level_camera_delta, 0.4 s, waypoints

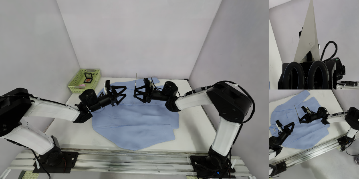R 17 423 455, -100 -8 6, 6 -95 -30, 64. L -53 410 446, 86 -10 50, 9 -94 -33, 83. Camera 652, 1 66 75, 100 -2 0

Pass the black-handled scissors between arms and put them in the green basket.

R499495501501500501494 L541477554499500500501
